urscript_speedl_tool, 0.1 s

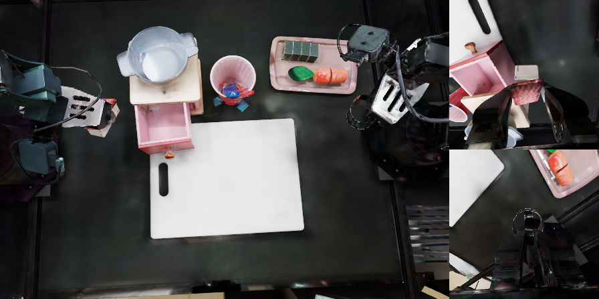R 290 527 181, -4 100 1, 59 1 81, 10. L -238 549 157, 17 98 2, -97 17 19, 36. Camera 699, 1 99 17, 100 -1 0

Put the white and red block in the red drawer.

speedl(in_tool([0.145, 0.234, 0.015, 0.15, 0.26, -0.57]), a=5) # right
rq_move(255) # right
speedl(in_tool([0.037, -0.147, -0.024, -0.15, 0.50, -0.28]), a=5) # left
rq_move(149) # left
